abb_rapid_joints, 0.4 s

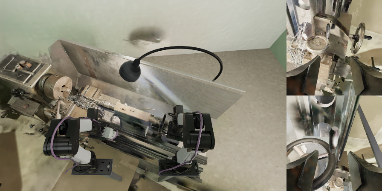R joints -2 96 31 -25 0 104, 211 -203 -65, -1 -1 -100, -96 27 1, 56. L joints 2 90 23 -11 6 104, 224 253 -66, 19 -11 -98, -96 21 -21, 56. Camera -106 -45 925, 51 1 -86, 1 -100 0
T_ROB_R: MoveAbsJ [-1.8,95.7,30.5,-25.3,0.3,104.2], vmax, fine, tool0;
T_ROB_R: g_MoveTo 56.3;
T_ROB_L: MoveAbsJ [2.4,90.3,22.5,-11.4,6.5,104.2], vmax, fine, tool0;
T_ROB_L: g_MoveTo 56.4;

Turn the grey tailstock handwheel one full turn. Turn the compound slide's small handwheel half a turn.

T_ROB_R: MoveAbsJ [-1.8,97.9,29.9,-22.2,0.3,104.1], vmax, fine, tool0;
T_ROB_R: g_MoveTo 55.6;
T_ROB_L: MoveAbsJ [9.8,115.7,15.1,33.5,12.5,112.3], vmax, fine, tool0;
T_ROB_L: g_MoveTo 57.1;
